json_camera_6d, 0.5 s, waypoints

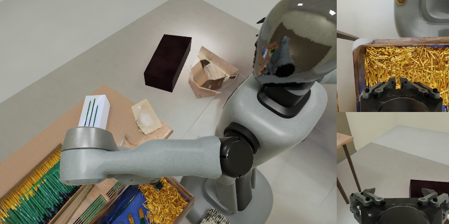R 461 -434 1137, -79 13 59, 24 -84 49, 101. L -61 351 1024, 1 52 86, 72 59 -36, 11. Camera 1163, 0 -52 -86
{"right": {"position": [0.461, -0.434, 1.137], "rotation": [-0.560, -0.534, -0.634, 0.238, -0.836, 0.494], "gripper": 0.101}, "left": {"position": [-0.061, 0.351, 1.024], "rotation": [0.691, -0.621, 0.369, 0.723, 0.589, -0.361], "gripper": 0.011}}

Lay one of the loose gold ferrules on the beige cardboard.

{"right": {"position": [0.461, -0.434, 1.137], "rotation": [-0.560, -0.534, -0.634, 0.238, -0.836, 0.494], "gripper": 0.101}, "left": {"position": [-0.065, 0.379, 1.066], "rotation": [0.691, -0.621, 0.369, 0.723, 0.592, -0.357], "gripper": 0.010}}
